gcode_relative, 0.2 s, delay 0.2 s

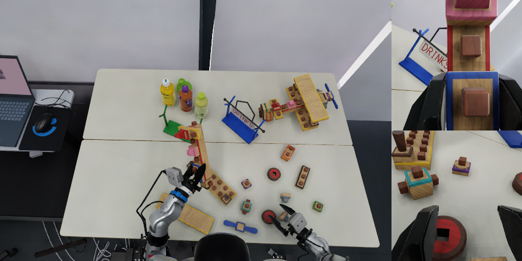R 200 -232 61, 72 62 -31, 67 -74 5, 53. L 319 52 232, 85 -52 1, -42 -67 61, 31. Camera 41 49 1048, 44 2 -90, 2 -100 -2

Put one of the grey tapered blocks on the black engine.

T1 G91 G1 X-4.3 Y-6.7 Z0.6 A-1.3 B1.6 C0.7 S53.6
T2 G91 G1 X0.0 Y0.0 Z0.0 A0.0 B0.0 C0.0 S16.7
